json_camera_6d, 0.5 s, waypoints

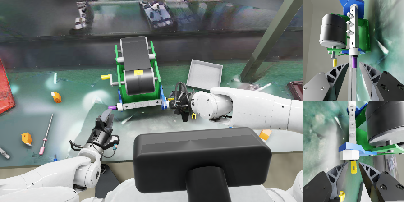R 91 0 882, -46 -4 89, -10 -99 -10, 30. L -169 52 870, 24 -73 64, 4 67 75, 40. Camera 872, 0 -50 -87
{"right": {"position": [0.091, 0.000, 0.882], "rotation": [-0.883, 0.132, -0.450, -0.099, -0.990, -0.098], "gripper": 0.030}, "left": {"position": [-0.169, 0.052, 0.870], "rotation": [0.970, 0.157, -0.186, 0.035, 0.666, 0.745], "gripper": 0.040}}

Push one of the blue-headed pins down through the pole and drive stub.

{"right": {"position": [0.098, -0.001, 0.874], "rotation": [-0.882, 0.132, -0.451, -0.100, -0.990, -0.095], "gripper": 0.031}, "left": {"position": [-0.172, 0.061, 0.864], "rotation": [0.970, 0.156, -0.185, 0.034, 0.669, 0.742], "gripper": 0.040}}
